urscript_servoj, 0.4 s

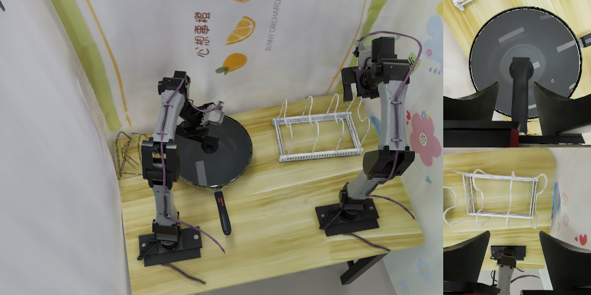R joints -11 85 111 -87 -5 -10, 275 -357 308, 49 0 -87, 0 -100 0, 87. L joints -15 105 102 -88 40 100, 303 141 185, -19 -61 -77, -91 40 -9, 62. Camera -446 211 1362, 50 -8 -86, -17 -99 0
servoj([-0.1990, 1.4791, 1.9345, -1.5167, -0.0948, -0.1759]) # right
rq_move(0) # right
servoj([-0.2667, 1.8374, 1.7747, -1.5364, 0.6915, 1.7526]) # left
rq_move(72) # left

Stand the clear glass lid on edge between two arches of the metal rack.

servoj([-0.2837, 1.8957, 1.6671, -1.4723, 0.6900, 1.7362]) # left
rq_move(73) # left
